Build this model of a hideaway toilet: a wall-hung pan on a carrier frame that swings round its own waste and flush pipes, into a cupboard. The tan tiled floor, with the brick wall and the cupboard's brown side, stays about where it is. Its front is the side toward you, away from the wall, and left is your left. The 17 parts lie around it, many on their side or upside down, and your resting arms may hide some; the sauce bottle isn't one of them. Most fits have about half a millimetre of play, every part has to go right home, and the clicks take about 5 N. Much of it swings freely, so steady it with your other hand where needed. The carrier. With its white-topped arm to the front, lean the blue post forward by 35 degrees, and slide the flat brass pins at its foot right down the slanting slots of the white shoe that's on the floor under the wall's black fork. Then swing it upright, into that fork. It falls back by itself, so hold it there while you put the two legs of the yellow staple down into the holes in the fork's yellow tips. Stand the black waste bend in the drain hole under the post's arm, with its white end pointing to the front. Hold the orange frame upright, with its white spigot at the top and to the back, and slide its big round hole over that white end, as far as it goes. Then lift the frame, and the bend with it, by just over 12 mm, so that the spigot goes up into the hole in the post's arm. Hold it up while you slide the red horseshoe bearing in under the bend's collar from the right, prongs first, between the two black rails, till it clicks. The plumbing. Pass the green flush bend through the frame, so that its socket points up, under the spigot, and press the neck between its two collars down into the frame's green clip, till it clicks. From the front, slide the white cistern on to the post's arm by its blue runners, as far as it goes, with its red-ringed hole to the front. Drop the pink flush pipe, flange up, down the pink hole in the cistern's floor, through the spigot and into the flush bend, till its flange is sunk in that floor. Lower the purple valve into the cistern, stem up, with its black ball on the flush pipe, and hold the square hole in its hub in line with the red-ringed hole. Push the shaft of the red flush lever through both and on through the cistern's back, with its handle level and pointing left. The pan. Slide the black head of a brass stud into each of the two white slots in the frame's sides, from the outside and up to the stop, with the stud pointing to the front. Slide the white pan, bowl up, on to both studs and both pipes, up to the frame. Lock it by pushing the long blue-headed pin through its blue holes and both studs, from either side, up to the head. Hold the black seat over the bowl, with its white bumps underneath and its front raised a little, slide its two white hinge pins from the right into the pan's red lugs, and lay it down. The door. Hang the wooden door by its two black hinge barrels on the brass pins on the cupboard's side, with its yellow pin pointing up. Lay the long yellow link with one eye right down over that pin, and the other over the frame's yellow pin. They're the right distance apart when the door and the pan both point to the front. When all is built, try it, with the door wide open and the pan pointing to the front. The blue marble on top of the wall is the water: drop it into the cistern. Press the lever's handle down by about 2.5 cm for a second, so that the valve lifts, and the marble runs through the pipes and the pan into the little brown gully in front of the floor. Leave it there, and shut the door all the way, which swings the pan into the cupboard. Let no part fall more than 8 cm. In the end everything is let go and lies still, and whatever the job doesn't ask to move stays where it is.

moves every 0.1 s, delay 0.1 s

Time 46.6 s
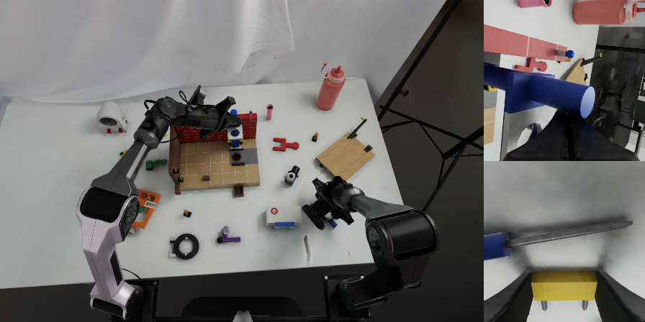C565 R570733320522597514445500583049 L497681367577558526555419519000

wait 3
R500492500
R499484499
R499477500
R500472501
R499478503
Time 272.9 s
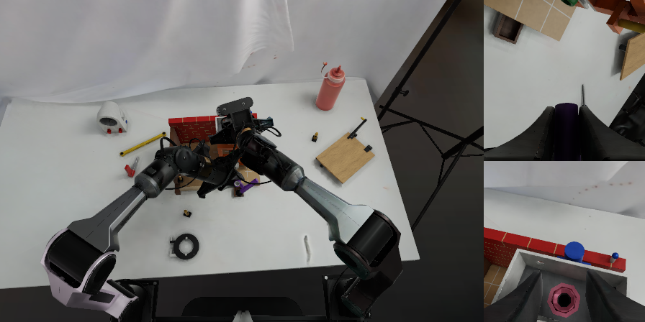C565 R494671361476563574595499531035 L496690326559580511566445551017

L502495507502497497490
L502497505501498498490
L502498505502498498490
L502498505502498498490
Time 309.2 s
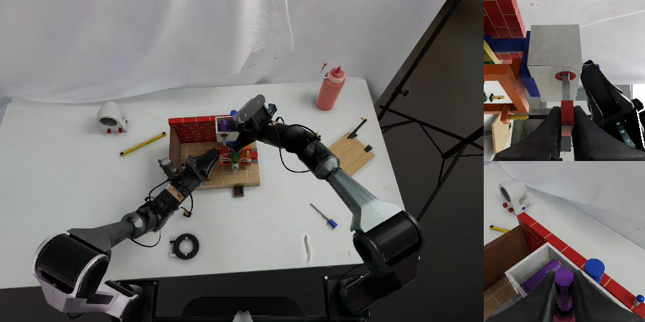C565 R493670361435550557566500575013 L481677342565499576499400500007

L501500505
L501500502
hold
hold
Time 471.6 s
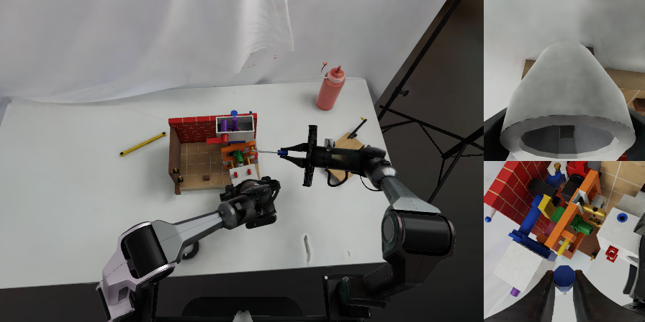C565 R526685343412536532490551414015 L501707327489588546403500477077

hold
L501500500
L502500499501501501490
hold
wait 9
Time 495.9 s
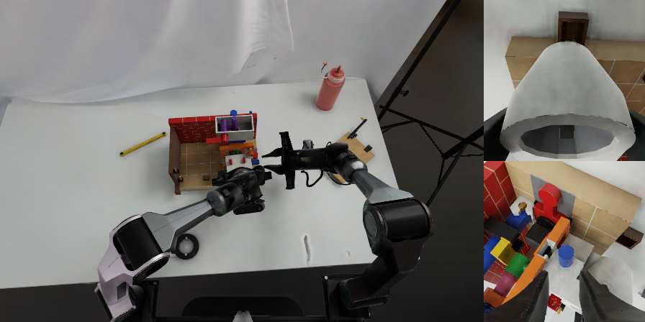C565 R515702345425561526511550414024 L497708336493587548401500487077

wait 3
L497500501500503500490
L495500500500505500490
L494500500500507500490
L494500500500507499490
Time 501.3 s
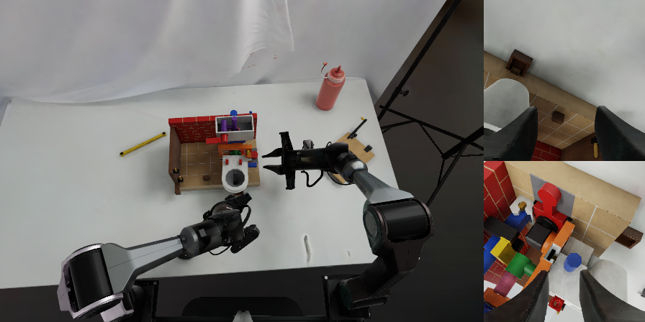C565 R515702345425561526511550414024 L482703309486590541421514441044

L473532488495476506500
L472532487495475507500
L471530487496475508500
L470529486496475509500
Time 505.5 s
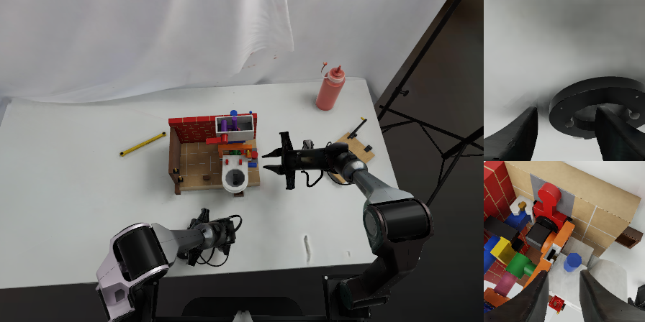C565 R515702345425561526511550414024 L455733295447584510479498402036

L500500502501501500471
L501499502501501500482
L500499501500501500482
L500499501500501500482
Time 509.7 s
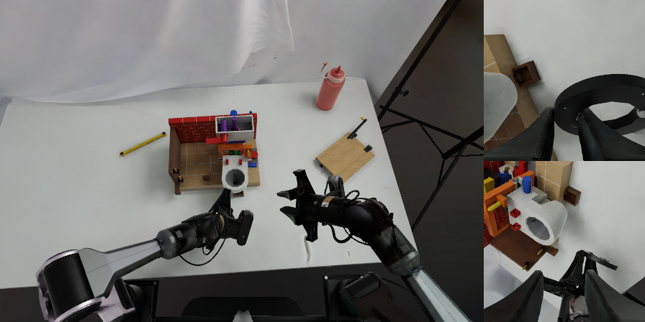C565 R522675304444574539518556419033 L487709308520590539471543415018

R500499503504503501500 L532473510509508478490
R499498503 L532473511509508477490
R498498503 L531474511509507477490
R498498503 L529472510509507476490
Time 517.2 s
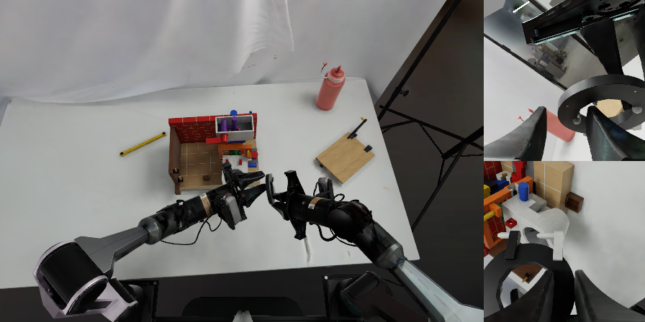C565 R518682308446573541515557419017 L512671318591503541523578442030

L489502497
L489503497
L490503497
L490503496
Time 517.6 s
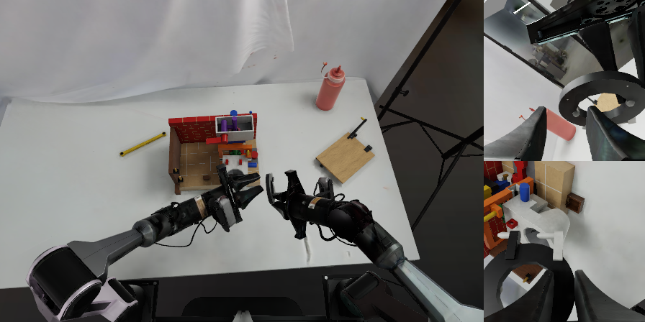C565 R518682308446573542515557419017 L509670317591503540523578442030

L490503496
L491504497
L494504499
L496504500
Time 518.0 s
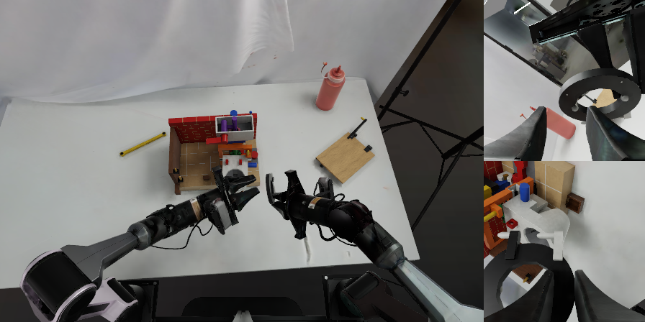C565 R518682308446573542515557419017 L507670316591503540523578442030

L497504500
L497503500
L497503500
L497504501
L498504501
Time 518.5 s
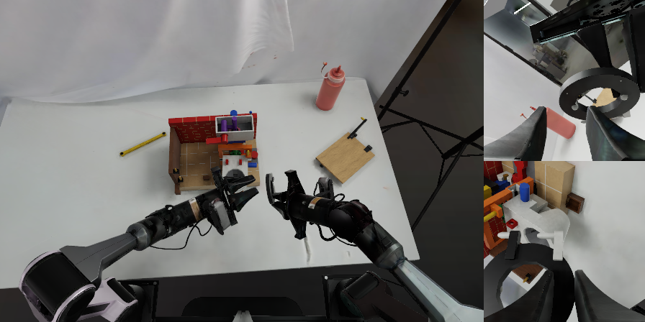C565 R518682308446573542515557419017 L506670316591503540523578442030

L499502500
hold
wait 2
L496504511499494503500
L491507521499490505500
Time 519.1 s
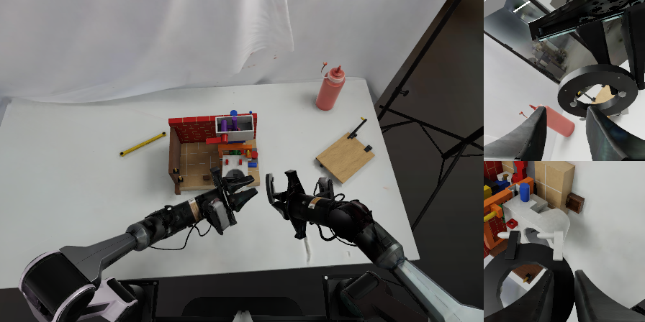C565 R518682308446573542515557419017 L506671316591504541523578442030

L485512531498484509500
L481514536497481511500
R497502501502495495490 L478515538496480512500
R495505502503490489490 L476515535494481512500
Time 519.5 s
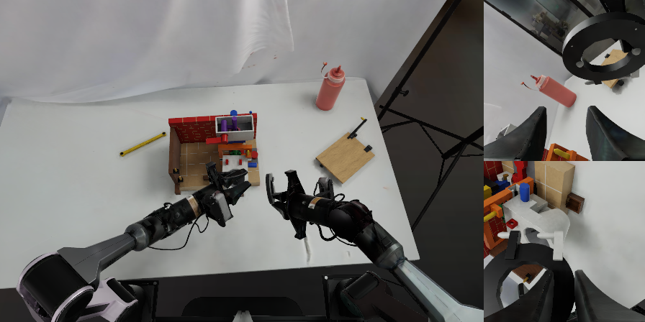C565 R518682308446573542516557420017 L501676324583515555524578442030

R493506503505486485490 L475517531493482512469
R492508502505483483490 L474518528491482512469
R493508502504483482490 L472519528491483513484
R494508502504483482490 L471518530490483513500
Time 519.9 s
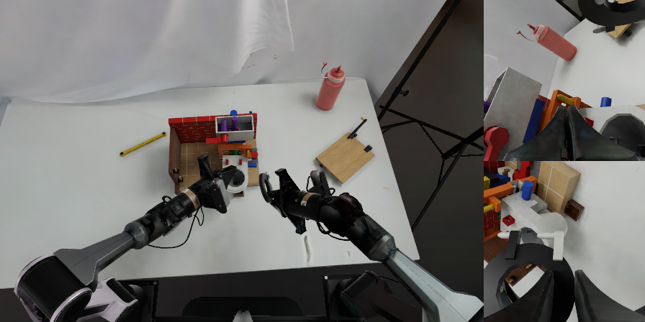C565 R516684310451578539535558427017 L492683333567531568526576440000

R494508503504484482490 L471519528488485514500
R495508503505484482490 L472520525486487514500
R495508504505484482490 L474525521483490512500
R495508505505484482490 L476527518481491511500
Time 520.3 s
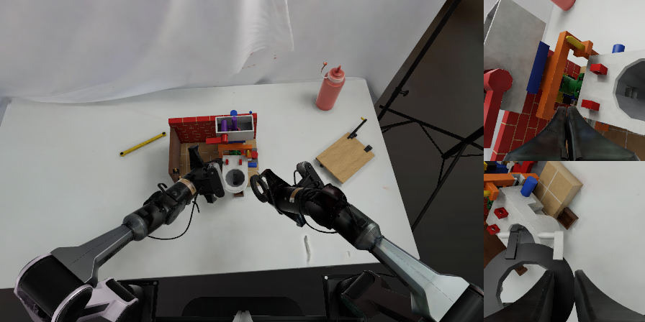C565 R515686312460584536557554438017 L482689341549549572526570434000

R495507506505484482490 L477527516479493507500
R495506507506484481490 L479525515477494504500
R495505508506484481490 L484521513477497499500
R495505508506485481490 L491517510477500494500
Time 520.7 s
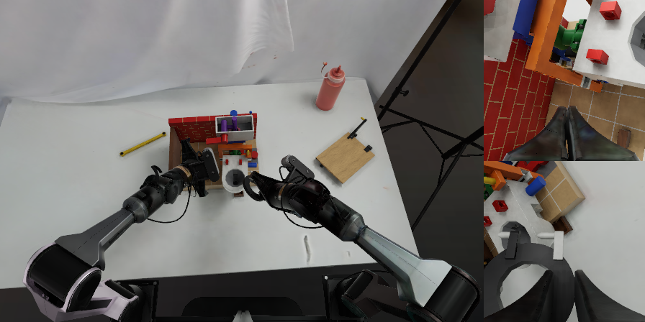C565 R513688315470588536577545454017 L473697347537569563529555422000

R495504509507485481490 L498512508478503491500
R495504510507485481490 L502508506479505489500
R495502511507485481490 L505506504481507487500
R494502511507486481490 L505507502482509486500
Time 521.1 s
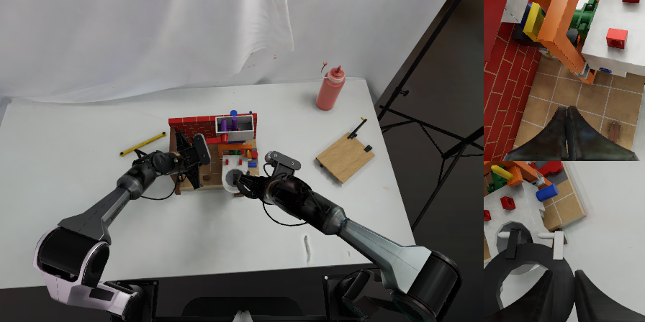C565 R511689319481590540590532472017 L470701350545577545534532411000

R493500511508486481490 L506504502484511484500
R493500512508487481490 L506501503486512482500
R492498513509487481490 L508495504489512480500
R492498513509488482490 L509492505492512480500
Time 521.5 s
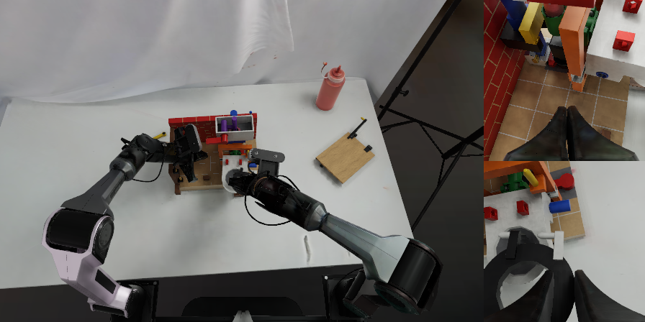C565 R508689323491589546598515489017 L470703351561574527530509405000

R495498508506491487490 L509492504496509485500
R498498503503495492490 L511496502498506491500
R501499500501499496490 L512499501500504495500
L514501500500503497500
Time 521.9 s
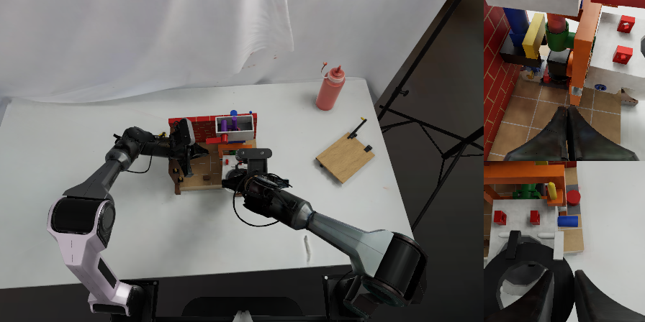C565 R506689326496586551600504500017 L471702353572566519526500403000

L515501499500504497500
L515501500501504497500
L515502501501503498500
L514502501501503498500
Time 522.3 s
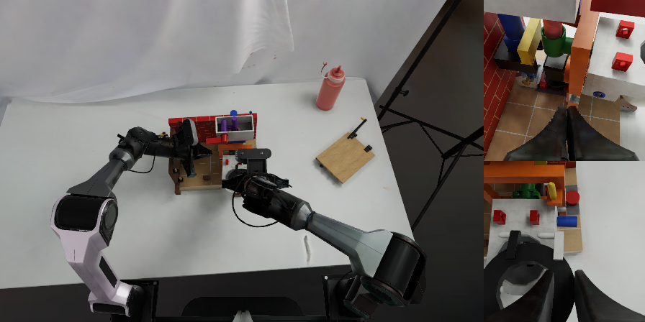C565 R506689326498586551600503500017 L474703353574565518525499403000

L511501501501502498500
L508499502
L506499502
L506499501
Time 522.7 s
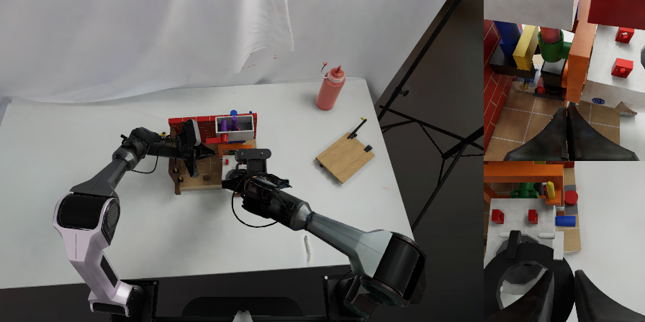C565 R506689326498586551600502500016 L476703353574565518524499403000

L506499501
L506499501
L505499501
L503500500
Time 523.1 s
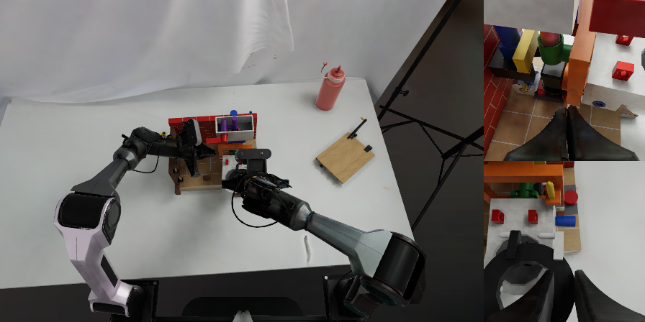C565 R506689326498586551600502500016 L477703353575564518524499403000

hold
hold
hold
hold
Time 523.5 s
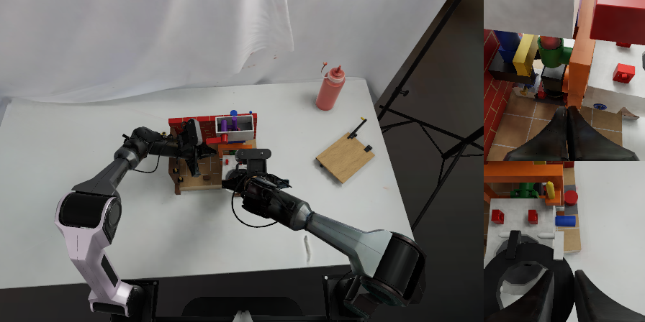C565 R506689326498586551600502500016 L477703354575564518523500403000

L503499500
L506499500501501499500
L507499501
L505500500
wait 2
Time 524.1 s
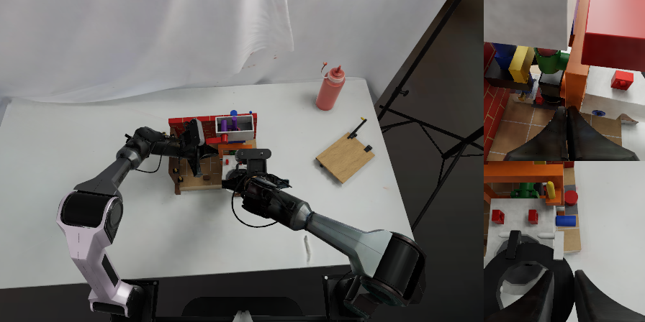C565 R506689326498586551600502500016 L479703354576563517522500402000

hold
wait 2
R500502504
R501503509
R501503508
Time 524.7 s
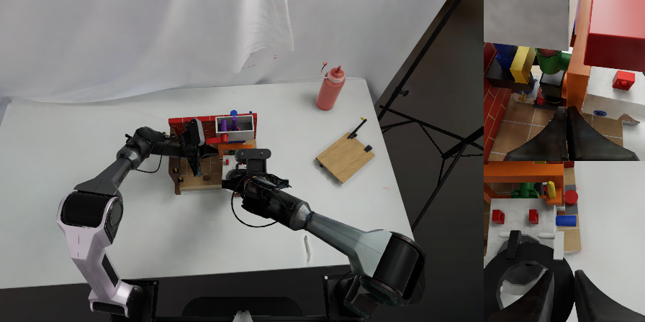C565 R506689326498586551600502500016 L479703354576563517522501402000

R501503509
R499503510
R499503510
R499503510501498501490
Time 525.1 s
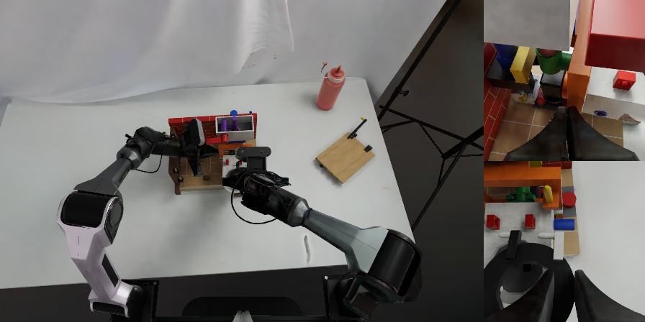C565 R506691328499586550600501499016 L479703354576563518522501402000

R499502510
R499502511
R499502508
R499501505
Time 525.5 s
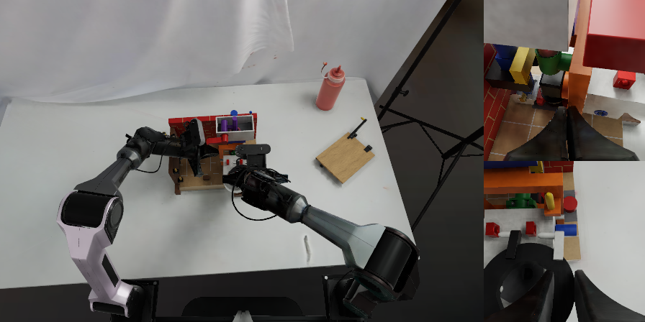C565 R506692330499586551600502499016 L479703354576563517522501402000

R498500504
R499499503
R499499503
R499499503
R499499502
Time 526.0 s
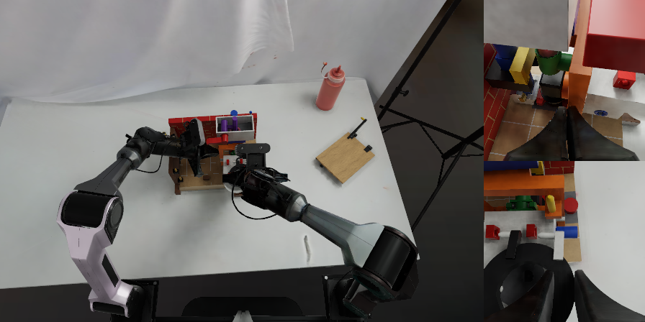C565 R506692331499586551600502500016 L479703354576563517522501402000

hold
hold
hold
hold
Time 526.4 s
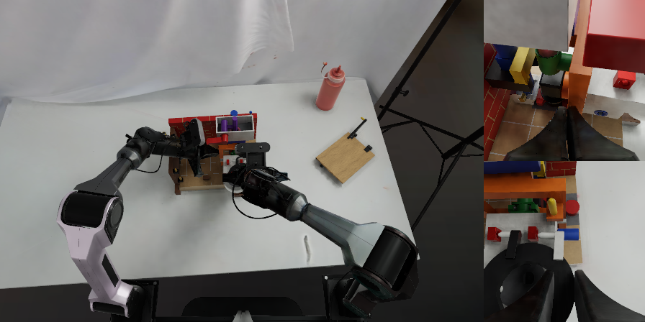C565 R506692331498586551600502501016 L479703354576563517522501402000

R501503501500499500490
R501506502
R501506501
R503509500500498499490
R504512500
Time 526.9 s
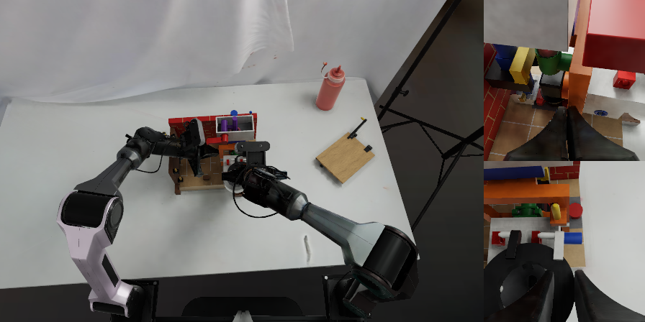C565 R505692333496585552600504502016 L479703354576563517522500402000

R505513501499497499490
R505512502500497499490
R504510501
R503507499
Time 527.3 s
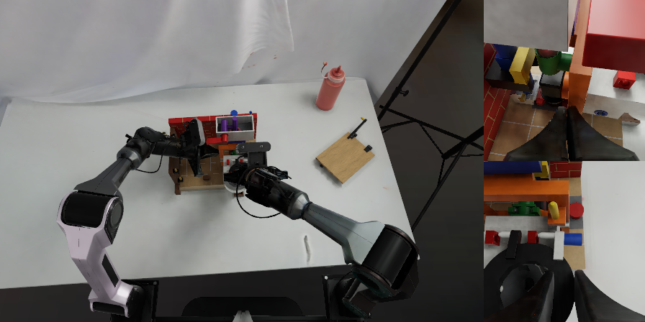C565 R506694333494585552600504504016 L479703354576563517522500402000

R503505498
R503505498
R503505498
R504505498
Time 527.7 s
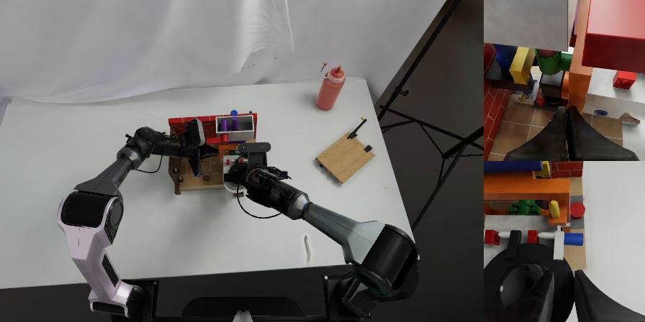C565 R506695333494585552600505505016 L479703354576563517522500402000

R503504499
R502502499
hold
hold
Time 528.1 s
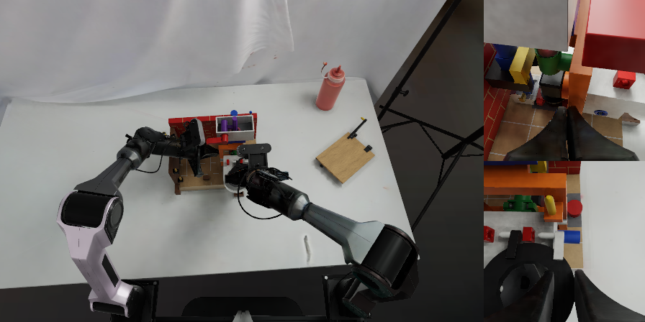C565 R507696333495585552600503505016 L479703354576563517522500402000

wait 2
R498500500
R496500500
R495500500
R493499500
R492498501
R491497500
R491497500
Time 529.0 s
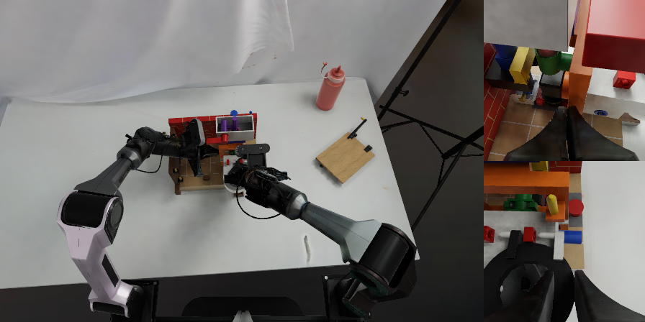C565 R506697333495586552600503505016 L479703354576563517522500402000

R492498500
R494498499
R494498499
R494498499
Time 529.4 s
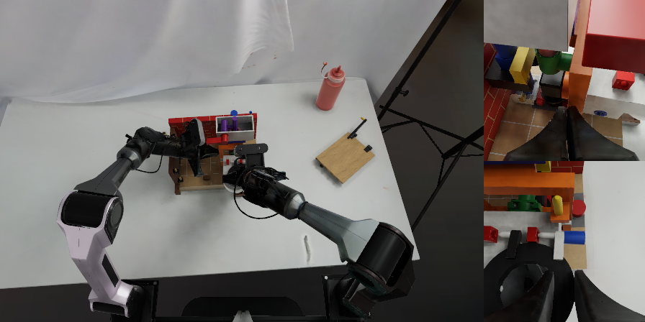C565 R505696333496586552600502505016 L479703354576563517522500402000

R494498500
R494498499
R494498499
R495498500
R496498500
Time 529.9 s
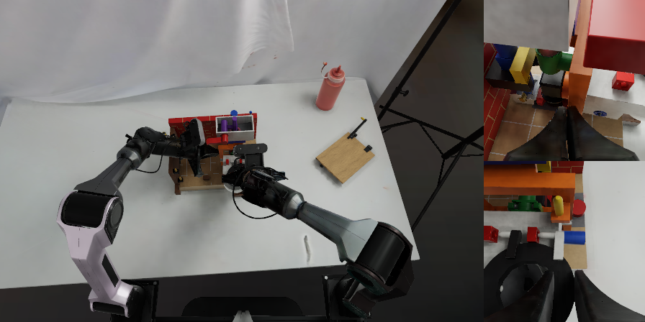C565 R505696333496586551600502504016 L479703354576563518522501403000

R496499500
R497499500
R498499500
R498499500
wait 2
R497500500
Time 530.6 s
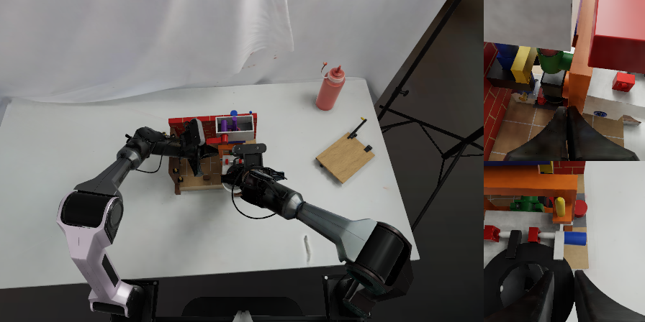C565 R504696333496586552600502504016 L479703354576563518522501403000

R496500500
R496501500
R497500500
R497500500
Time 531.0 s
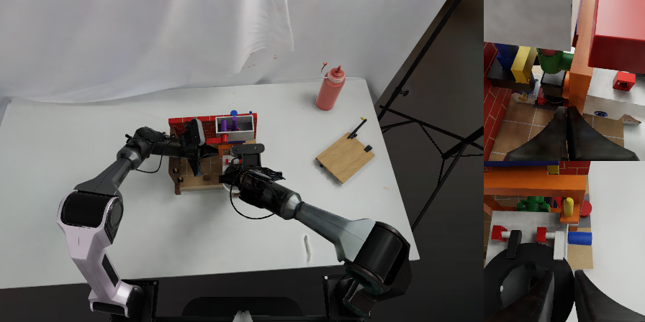C565 R503696333495585552600503505016 L479703354576563518522501403000

R496501500
R496501500
R497501500
R497501500
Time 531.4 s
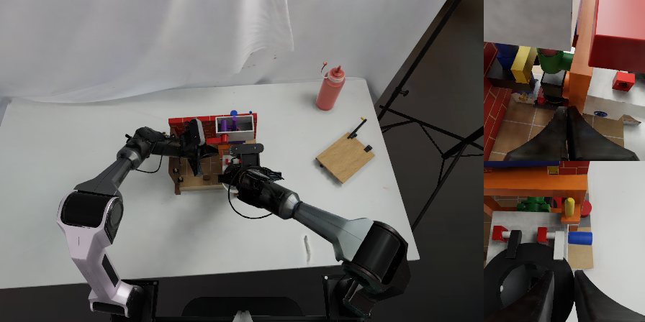C565 R502696333496585552600503504016 L479703354576563518522501403000

hold
R502500501
R502500501
R502500501
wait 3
R501501500503500499490
R501502499506500499490
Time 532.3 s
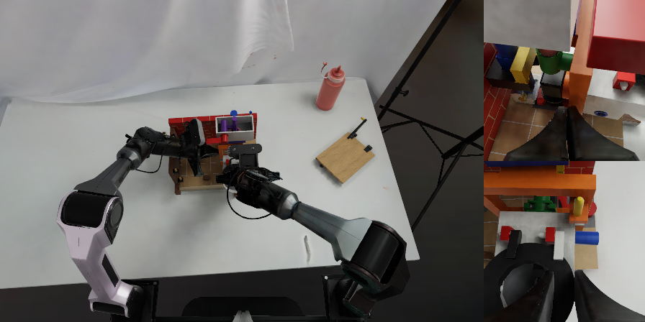C565 R501696333495585552600503505016 L479703354576563518522501403000

R501504498509501499490
R501504498511500500490
R502504498511500500490
R502504498511500501490
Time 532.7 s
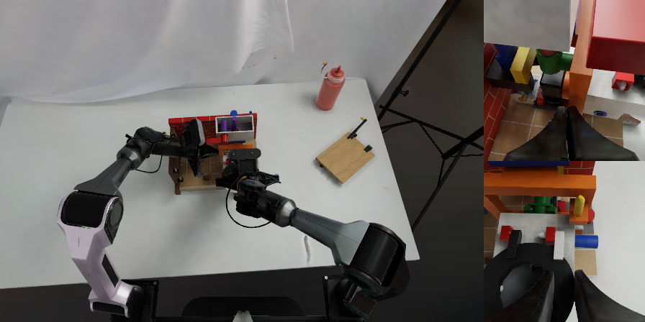C565 R501697333496580560600501505016 L479703354576563518522501403000

R502503498510500501490
R502503498509500500490
R502502498507500500490
R502501498506500500490
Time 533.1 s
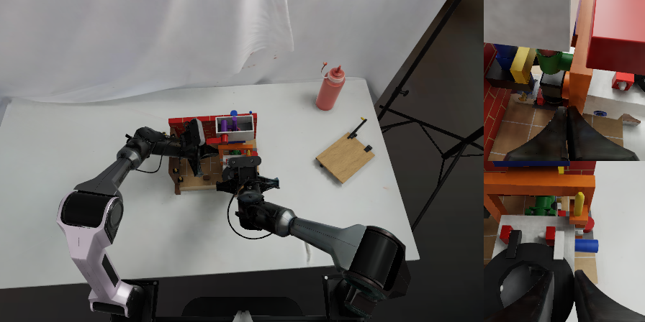C565 R501698333496573568600501505016 L479703354576563518522501403000

R502501498504500500490
R502500498
R502500498
R502500498
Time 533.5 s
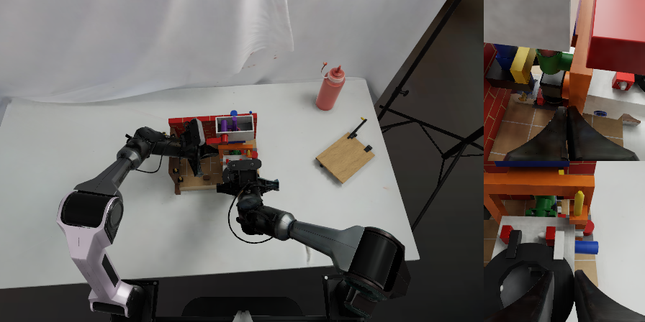C565 R501698333496570571600501505016 L479703354576563518522501403000

R502500498
R502500499
R502499499
hold
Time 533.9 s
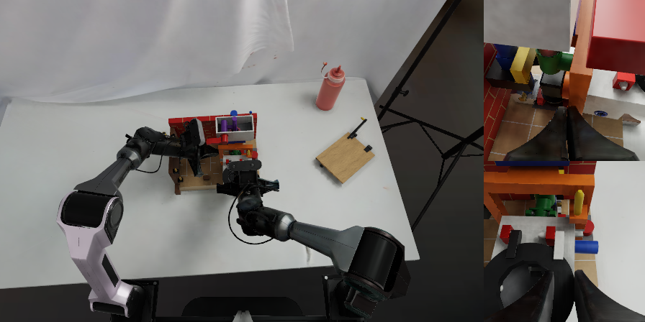C565 R501698333496570571600501506016 L479703354576563518522501403000

hold
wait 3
R500499500500500500516
R500500500500500500516
R500500500500500500512
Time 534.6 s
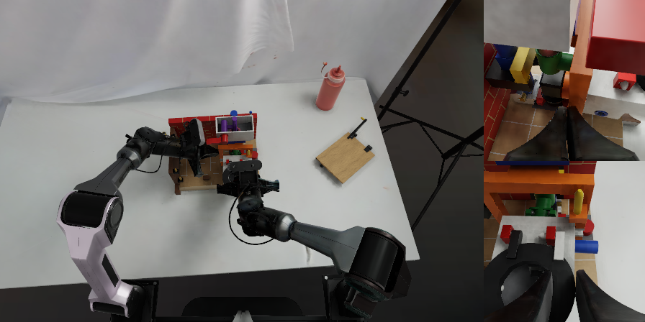C565 R501698333495570572600501506024 L479703354576563518522500402000

hold
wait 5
R500496495
R500491490
R501487486
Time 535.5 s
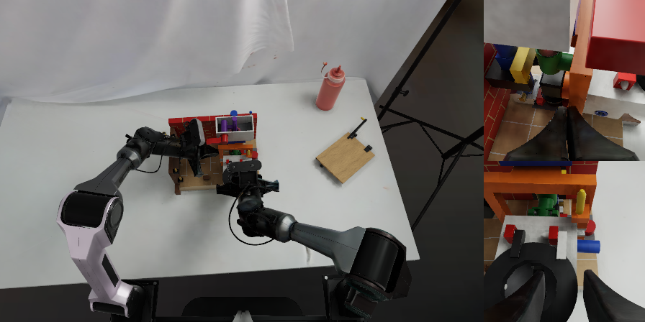C565 R501698332494570572600501506031 L479703354576563518522500402000

R502485484
R503489489
R503495494
R502498498
